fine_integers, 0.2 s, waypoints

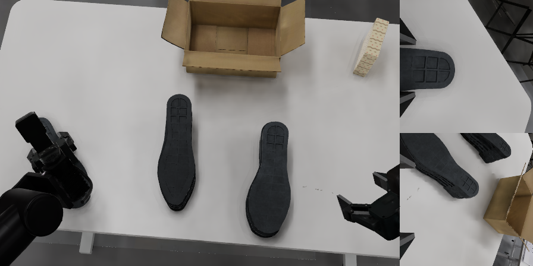R 427 -257 166, 55 47 -69, 65 -76 -1, 79. L 469 407 18, 50 49 -71, 70 -72 0, 60. Camera 142 6 1094, 36 5 -93, 15 -99 0
42721,-25727,16580,-24954,-9094,-10709,7900,46858,40709,1791,-24742,-10067,-10118,5992

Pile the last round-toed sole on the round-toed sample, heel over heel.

41733,-28338,17053,-24635,-10098,-10220,7940,46821,40696,4753,-24735,-10077,-10115,2695
